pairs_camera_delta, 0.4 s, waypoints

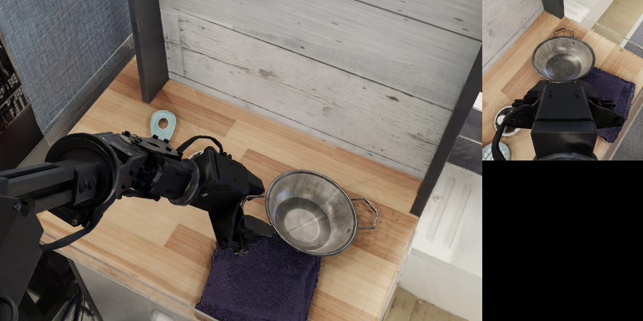R 12 47 590, 64 31 70, 16 84 -52, 36. Camera 572, 0 -58 -82

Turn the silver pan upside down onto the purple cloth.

position x=+3 y=-21 z=-46 rotation rx=+7.8 ry=-15.7 rz=+19.1 grip=-10
